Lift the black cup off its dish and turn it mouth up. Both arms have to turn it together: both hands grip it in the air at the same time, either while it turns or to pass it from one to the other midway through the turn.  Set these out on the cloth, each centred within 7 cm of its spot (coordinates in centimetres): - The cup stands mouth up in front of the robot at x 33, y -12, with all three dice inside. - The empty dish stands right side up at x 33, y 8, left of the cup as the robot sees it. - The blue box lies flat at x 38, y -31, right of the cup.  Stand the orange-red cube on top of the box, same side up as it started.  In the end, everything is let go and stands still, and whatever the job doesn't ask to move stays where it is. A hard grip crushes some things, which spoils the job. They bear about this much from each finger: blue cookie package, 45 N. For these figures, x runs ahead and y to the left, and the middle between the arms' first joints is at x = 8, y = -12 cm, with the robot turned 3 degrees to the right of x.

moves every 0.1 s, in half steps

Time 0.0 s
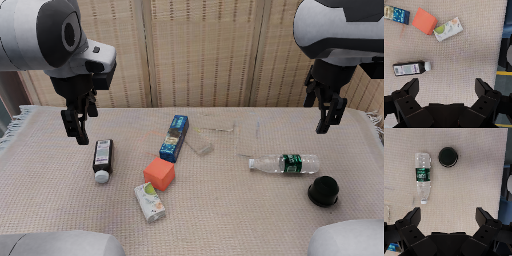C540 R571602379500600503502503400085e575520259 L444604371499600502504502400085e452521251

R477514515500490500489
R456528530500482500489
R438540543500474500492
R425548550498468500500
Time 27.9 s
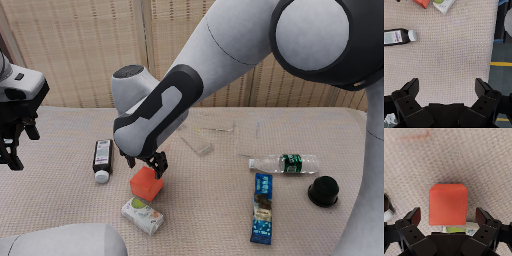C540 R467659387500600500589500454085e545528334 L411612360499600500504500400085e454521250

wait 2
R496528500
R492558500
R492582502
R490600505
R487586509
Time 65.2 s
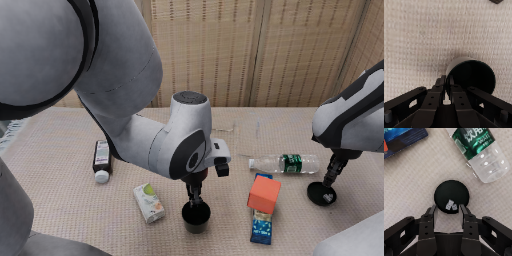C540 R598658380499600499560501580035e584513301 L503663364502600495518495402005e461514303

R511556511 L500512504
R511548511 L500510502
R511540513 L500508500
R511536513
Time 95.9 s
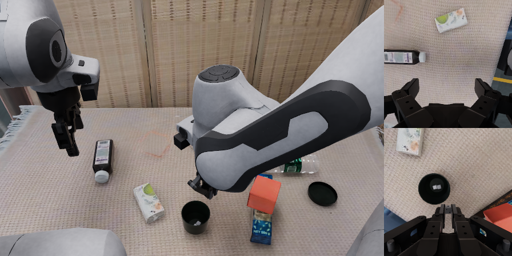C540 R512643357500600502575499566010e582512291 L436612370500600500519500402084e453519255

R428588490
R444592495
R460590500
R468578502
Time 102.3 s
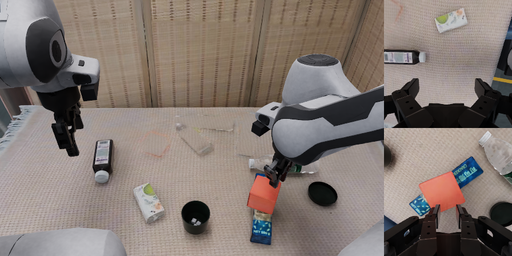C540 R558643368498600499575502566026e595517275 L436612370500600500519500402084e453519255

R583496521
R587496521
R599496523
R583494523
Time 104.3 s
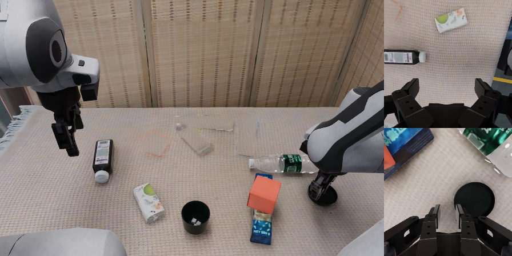C540 R590664373496600499575503566026e588513302 L436612370500600500519500402084e453519255

R517530519502500492500
R517528519502500492500
R517526517502500492500
R517526517500500492500
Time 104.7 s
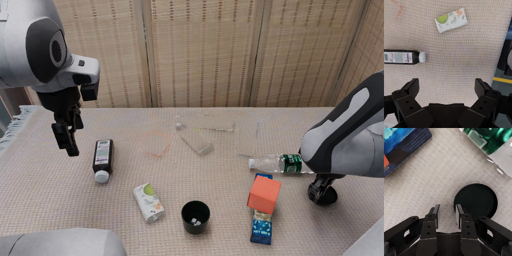C540 R590668374496600499576503565026e585513308 L436612370500600500519500402084e453519255

R517520515500500492500
R519514517500500492500
R519508519502500492500
R519504521502500492500
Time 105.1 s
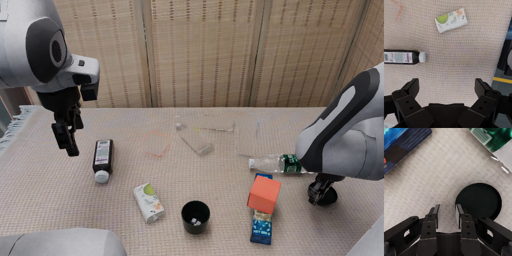C540 R590670373496600498576504565026e582514312 L436612370500600500519500402084e453519255

R519502521504500492500
R517500521502500492500
R515502519502500494500
R511502513
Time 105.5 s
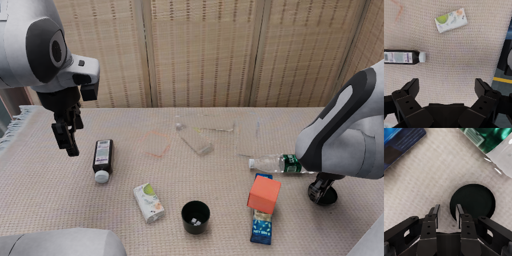C540 R592669375498600500576501565026e581514313 L436612370500600500519500402084e453519255

R508502506
hold
hold
hold
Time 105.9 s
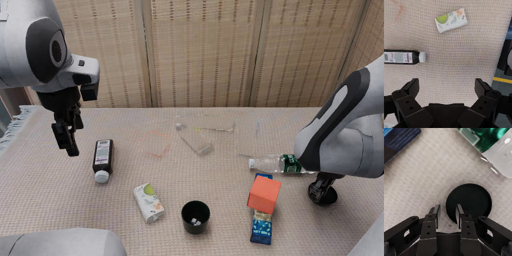C540 R593670376500600500576500565026e579514315 L436612370500600500519500402084e453519255

R496498500
R496498500
R496498500
R496498500
R496498500
R496498500
R496498500
R496512502
R496528504
R498532502
R506536500496496492500
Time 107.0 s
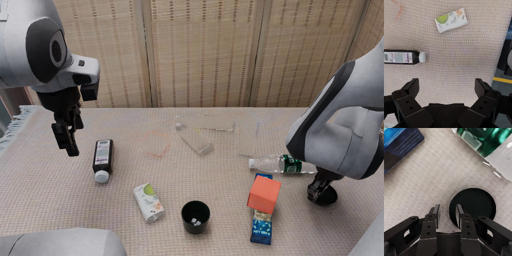C540 R591671376496600502576502564026e575515317 L436612370500600500519500402084e453519255

R514532499495496490500
R518524499496498492500
R518514501496498494500
R516508501
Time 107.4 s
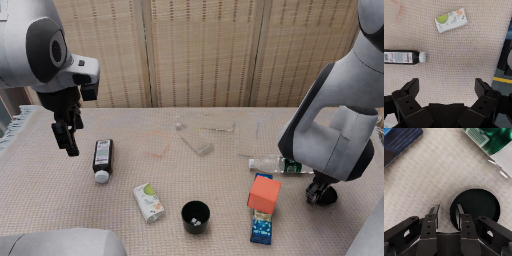C540 R591674376498600500576501565026e571516322 L436612370500600500519500402084e453519255

R514506503
R512506501
R512506501
R508506498
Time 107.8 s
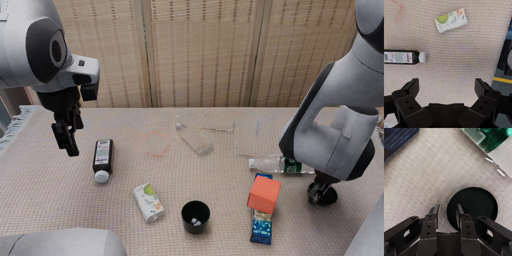C540 R592674376499600500576501565026e570517323 L436612370500600500519500402084e453519255

R502504498498500498474
R500502498500500500474
R498500498500500500478
R498500500500500500488
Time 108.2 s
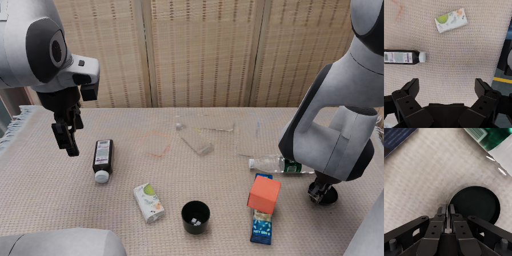C540 R593675376500600499575501566004e570517324 L436612370500600500519500402084e453519255

hold
hold
R498478500
R498458500
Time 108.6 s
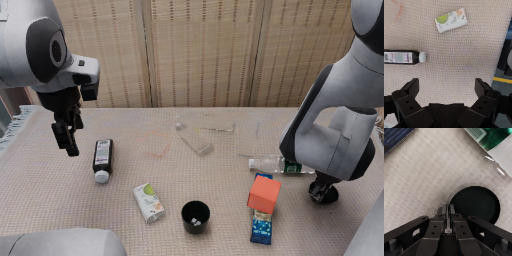C540 R594674376502600499574499567004e571517323 L436612370500600500519500402084e453519255

R494426498
R478400491502506508496e665476311
R471378484503508512496e673486273
R473358484505508512496e664502249
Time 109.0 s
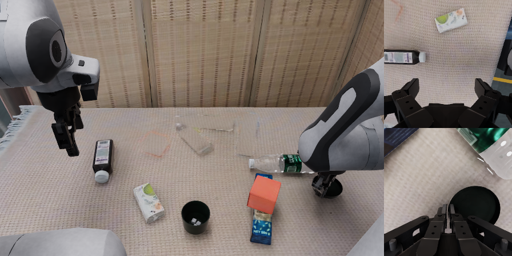C540 R594667376505600496573499569004e582514311 L436612370500600500519500402084e453519255

R482376491507510510496e628510285
R486406497509510511496
R484448495508508508496
R481480489502504506496
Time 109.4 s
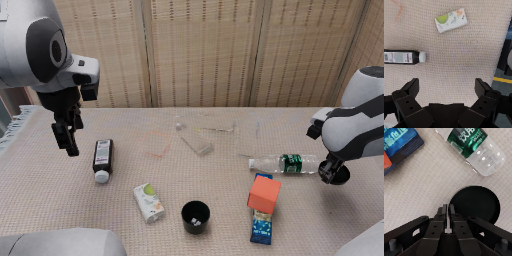C540 R595653378501600501575499566004e595515289 L436612370500600500519500402084e453519255

R481496485
R483502483
R487500487
R490498493
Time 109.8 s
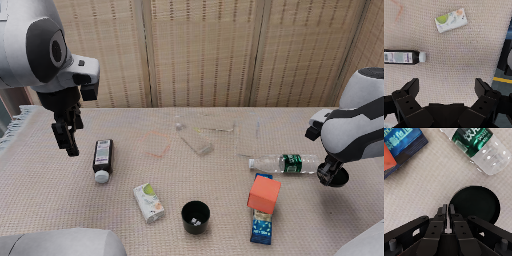C540 R593653376500600500575500566004e596515288 L436612370500600500519500402084e453519255

R494496498
R496496502
hold
hold
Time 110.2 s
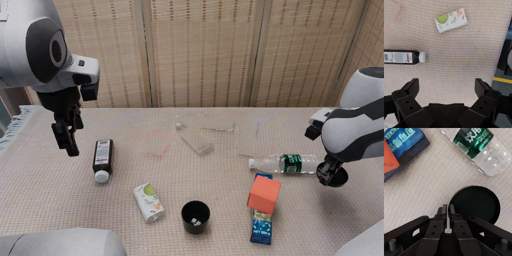C540 R592653376500600500575500566004e596515286 L436612370500600500519500402084e453519255

hold
hold
hold
hold
hold
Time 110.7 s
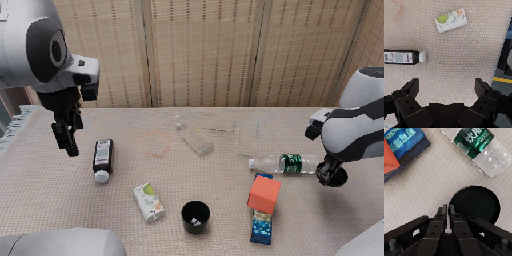C540 R592653376499600500575500566004e597515286 L436612370500600500519500402084e453519255

R500476500500506500496 L470502490
R496452500500510498496 L443506479
R494436502500512498496 L427508472
R470430502502518498496 L412510465
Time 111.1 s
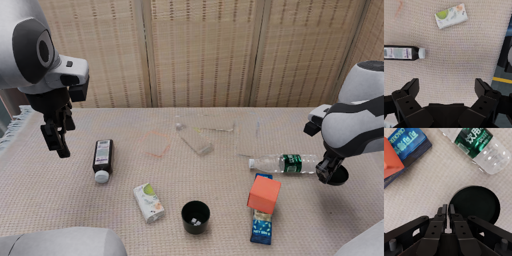C540 R591649375500600498578501563004e598516282 L429612369502600500519499402084e453519255

R450434497504524500496 L410512461
R428442492504530500496 L410514457
R440460491502524502496 L436512464
R429478484502524504496 L442512467
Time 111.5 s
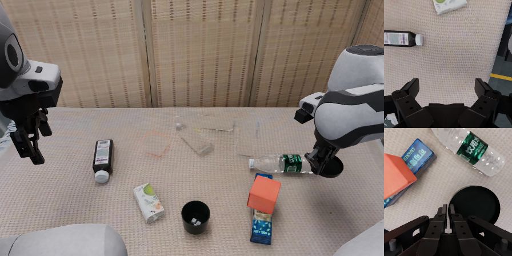C540 R583641375501600500585499553004e599518275 L417613364502600499520499402084e454519254

R421490482500526504496 L444514469
R405496479500528504496 L436514466
R417498483498522504496 L446514471
R415500485500524504496 L463512478
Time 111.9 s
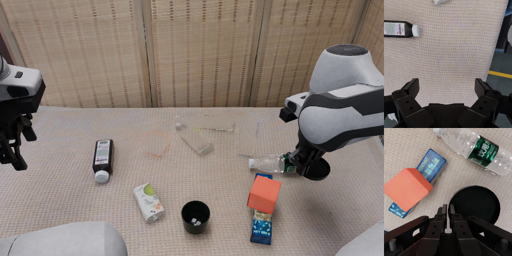C540 R572640373501600500591499543004e599518274 L410613361502600499520499402084e454519254

R411500485500526504496 L481510487
R403500487500530502496 L490510493502502506500
R416502489500524502496e493492522 L494510496502502506500
R414504489500524502496e488490527 L494510496502502506500
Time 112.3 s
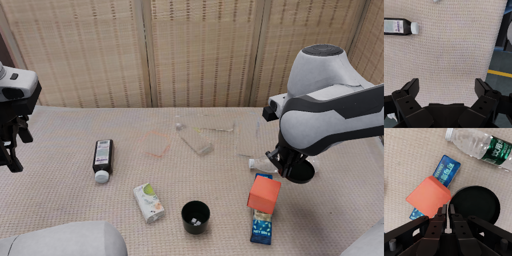C540 R560639371501600500595499531004e598518276 L408614360502600499519499402084e454519254

R412506489500526504496 L494508496
R402506491500530504496 L496506498
R418508496500524502496
R416508495500524502496
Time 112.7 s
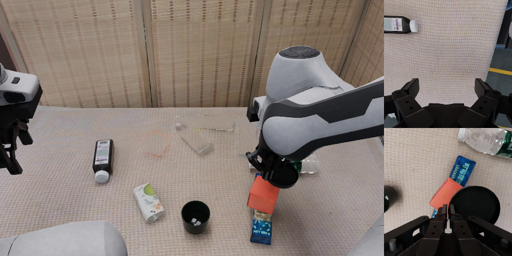C540 R548639368500600500598500519004e597517279 L408615360500600499519499402084e454520254

R410508499500526502496
R400506501500530502496 L502496498
R416506503500524500496
R412508503500524500496
